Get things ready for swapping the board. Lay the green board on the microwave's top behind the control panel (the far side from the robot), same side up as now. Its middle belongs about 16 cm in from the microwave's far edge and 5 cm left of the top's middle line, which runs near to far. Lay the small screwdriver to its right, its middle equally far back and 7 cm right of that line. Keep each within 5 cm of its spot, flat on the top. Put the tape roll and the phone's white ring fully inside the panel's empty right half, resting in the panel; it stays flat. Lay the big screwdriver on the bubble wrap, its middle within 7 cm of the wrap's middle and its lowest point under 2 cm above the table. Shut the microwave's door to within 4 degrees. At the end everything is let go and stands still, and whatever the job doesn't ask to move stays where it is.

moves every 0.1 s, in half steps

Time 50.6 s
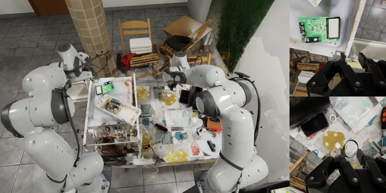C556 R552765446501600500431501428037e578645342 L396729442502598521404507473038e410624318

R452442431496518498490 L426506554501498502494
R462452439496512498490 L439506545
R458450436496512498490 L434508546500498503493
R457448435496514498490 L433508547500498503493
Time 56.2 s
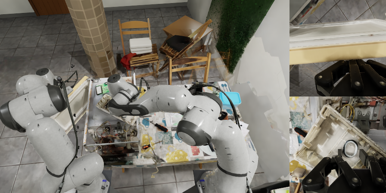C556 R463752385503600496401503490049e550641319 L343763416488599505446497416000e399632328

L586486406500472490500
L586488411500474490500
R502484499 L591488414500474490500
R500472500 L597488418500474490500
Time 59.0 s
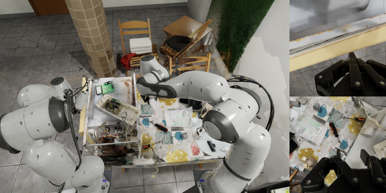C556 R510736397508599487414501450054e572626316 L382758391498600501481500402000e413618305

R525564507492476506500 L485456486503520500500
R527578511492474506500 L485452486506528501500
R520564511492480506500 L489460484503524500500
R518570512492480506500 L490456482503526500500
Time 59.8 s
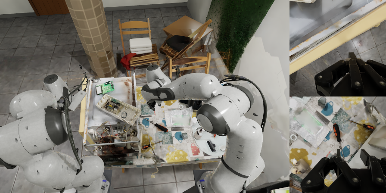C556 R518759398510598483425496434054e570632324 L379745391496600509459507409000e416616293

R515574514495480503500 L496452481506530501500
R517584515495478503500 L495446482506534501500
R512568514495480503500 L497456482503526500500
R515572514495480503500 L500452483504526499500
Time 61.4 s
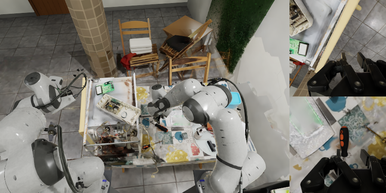C556 R528804395513597478442490419054e563652342 L378720387498597526418513445036e420617266

R505578507 L507448475508538501518
R504564509 L508454477507534500516
R502544513 L509448474507536500525
R501524519 L510450476507536500517
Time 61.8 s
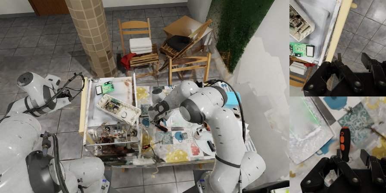C556 R528812394512597478442489419054e562657345 L378713385501595530410514459059e420619259

R500510522 L510452476508534501516
R500502522 L509464482506526498508
R501502519 L507470483504522499518
R503504515 L506476484504522499518
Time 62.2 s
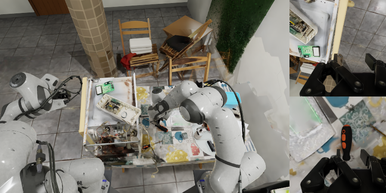C556 R528812395512597479443489419054e562658345 L379707383504594534405514471075e419621252

R504506509 L507478485502520499518
R505506504 L504480485502518499509
R504504499 L505480487502518499500
L504478488502518499500
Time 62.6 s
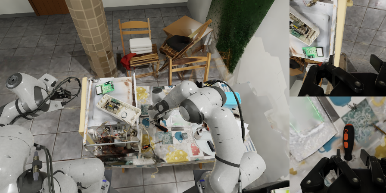C556 R528813397512597479444489418054e562659346 L380704382505593535403514478089e419622249

R500496497 L502478489502518499500
R500496497 L500482490502514499500
R500496497 L499486491499510498500
R500496497 L498492494499506498500
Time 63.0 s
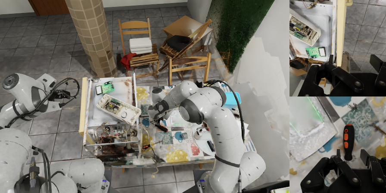C556 R528813397512597479444489418054e562659346 L380702381507593537402514484089e418623246

R500496497 L498494494497506500500
R500496497 L498496497496504498500
R502496499 L498498497
L496496498
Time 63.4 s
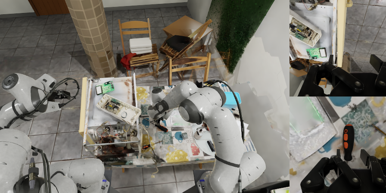C556 R528813396513597479444489418054e562659346 L381702380508593536402514485089e418624246

L496494501
L497496502
L497498502
R499496498
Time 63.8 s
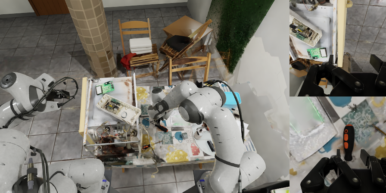C556 R529813396513597479444489418054e562659346 L380701380509593536402515486089e418624246

R499496498 L498502501
R499496498 L498504501
L498504501
hold
hold
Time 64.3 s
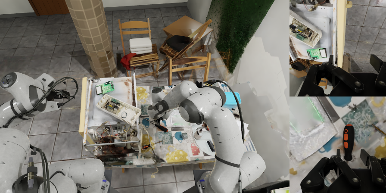C556 R528813397513597479444489418054e562659346 L380701380509593535402515485089e418623247

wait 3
R503518491
R506536484500504500500
R508554480
R506570481
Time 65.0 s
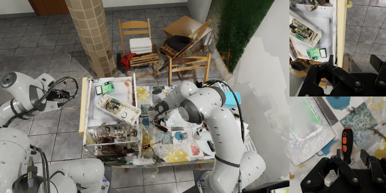C556 R530815394514596477444489418054e561660346 L380701380509593535402514485089e418623247

R502578489504504502500
R501578494505504504500
R499572498507504503500
R497566502507504503500
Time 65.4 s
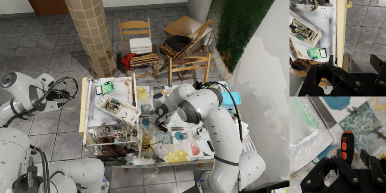C556 R531823391513596477443488419054e560664348 L380701380509593535402514485089e418623247

R494550509507502503500
R491536511507502503500
R490526517507502503460
R490522517507502503460
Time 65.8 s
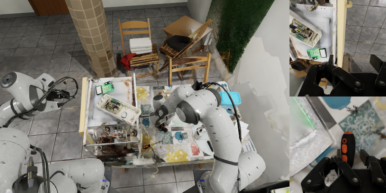C556 R532826390513596477443488419047e560666348 L380701380509593535402514485089e418623247

R491522516506502501460
R492522513504502502460
R492522510504502502466
R492522510504502502466
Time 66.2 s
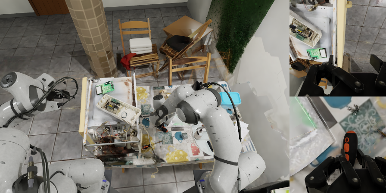C556 R532826390513597477443489419034e560666348 L380701380509593535402514485089e418623247

R492522510504502502466
R492522510
R492522510
R492522510
R492522510
R500496517
R508472526
R519436538
R530400547
R535384539
R538380523
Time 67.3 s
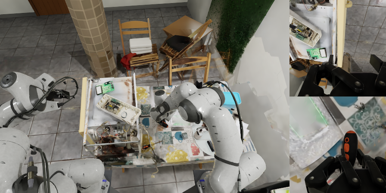C556 R533818399512598481441492420034e562662347 L380701381508593535402514485089e418623247

R533408502494496499490
R527438483493494500490
R522462475493494500490
R518476473493494500490
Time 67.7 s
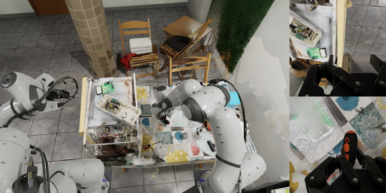C556 R535811401512598482440492420034e565656346 L380701381508593535402514485089e418623247

R516478477493494500490
R513476481493494500490
R511476485496496501490
R508478490
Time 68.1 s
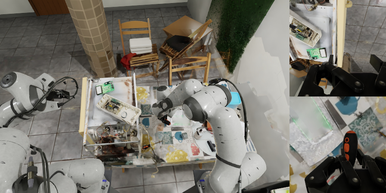C556 R537809399512597480442491419034e565655345 L380701381508593535402514485089e418623247

R503486493
R499494496
R498502497
R497506500
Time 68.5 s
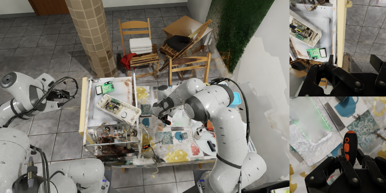C556 R537807398512597479442490419034e567653344 L380701381508593535402514485089e418623247

R497506502
R498506504
R498506504
R498506504
R498506504
R498506504
R498506504
R505478507500508500490
R511452509500514500490
R524406510500526500490
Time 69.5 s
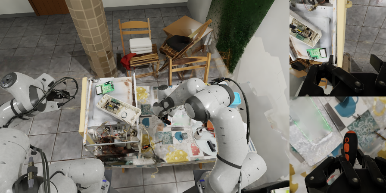C556 R538807398512597479442490419034e567653344 L380701380508593535402514485089e418623247

R533366509500538500490
R541338503498548501490
R547326494498554501490
R550338487498556501490
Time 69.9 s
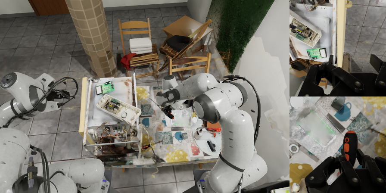C556 R544786404507597478425490434034e574641338 L380701380508593535402514485089e418623247

R550356485498558501490
R553384485498556501490
R557406487498554501490
R558464489498550501490
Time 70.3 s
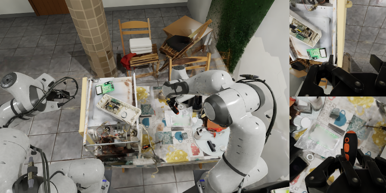C556 R552769405502597477411491455034e580632330 L380701380508593535402514485089e418623247

R555512491497546502490
R546542492497540502490
R532568497500536503490
R523586506501534502490
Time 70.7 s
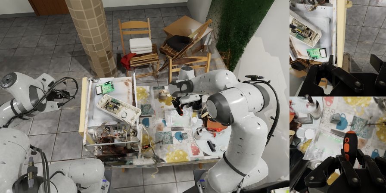C556 R561774404498597475405490471034e583633331 L380701380508593535402514485089e418623247

R518596509504534502490
R511578509503528500490
R511580509503522500490
R510582510504520502490
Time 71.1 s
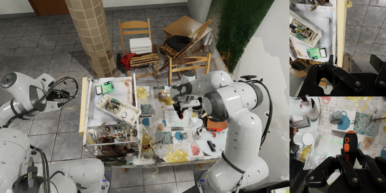C556 R564786403495597475402490482034e582638337 L380701380508593535402514485089e418623247

R506576513504518502490
R505584511504514502490
R501592509503510500490
R496580512502508503490
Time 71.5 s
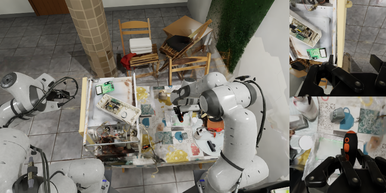C556 R566798402495597476401491486034e581644342 L380701380508593535402514485089e418623247

R492586510502506503490
R490590510502506503490
R490580510503506505490
R489586508503504505490
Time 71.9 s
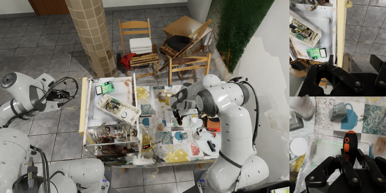C556 R566810401495597475401491487034e580652348 L380701380508593535402514485089e418623247

R489592508503504505490
R490574510503504505490
R491566511505502504490
R491560511
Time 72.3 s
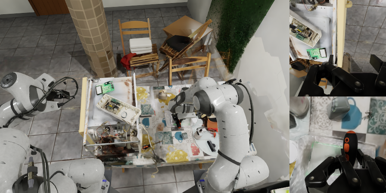C556 R565820400495597475401491487034e580659352 L380701380508593535402514485089e418623247

R491550511
R492546510
R495532511
R496520512
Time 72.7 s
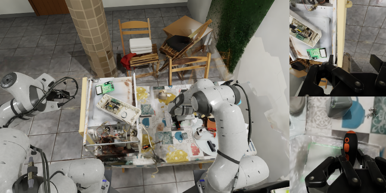C556 R564825400495597476401491487034e579663354 L380701380508593535402514485089e418623247

R496516512
R495516511
R497516509502504503515
R497514509502502503515
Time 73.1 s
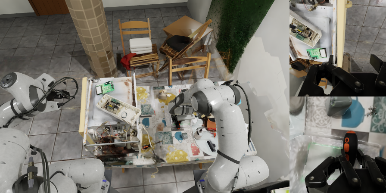C556 R564825401494597476401490487037e579663354 L380701380508593535402514485089e418623247

R497514507501502502515
R498512504501502502509
R500488503
R501464504
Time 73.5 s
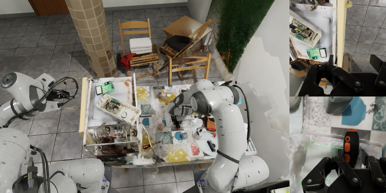C556 R564827402493597477401490488049e579665355 L380701380508593535402514485089e418623247

R503430508
R505402507
R507398510498492497500
R512402506495484496500
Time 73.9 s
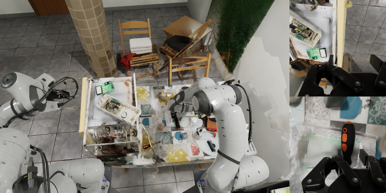C556 R563820407492598480401489487049e580661354 L380701380508593535402514485089e418623247

R517424500494468492500
R522446497494456487500
R522464500494450485500
R519472503495448482500
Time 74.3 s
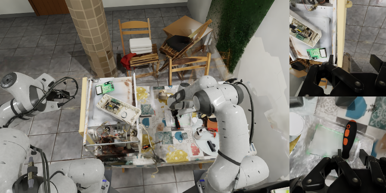C556 R564815409497598479405490471049e579658352 L380701380508593535402514485089e418623247

R518476509495446482494
R520482515495446482494
R522488521495444482494
R524492524496444481500
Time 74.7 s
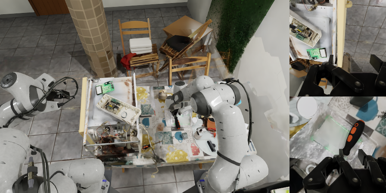C556 R564814412508598480417495444042e576659351 L380701380508593535402514485089e418623247

R526494526496446481500
R526494526496446481500
R524494527496446481500
R524492527498446480500
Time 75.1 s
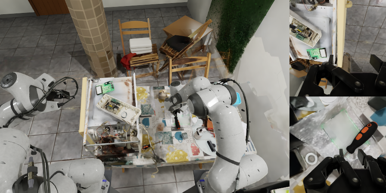C556 R565815416518597484435499424042e573661352 L380701380508593535402514485089e418623247

R523490530498446480500
R523490530498446480500
R523490533498444480494
R523490533500446478494
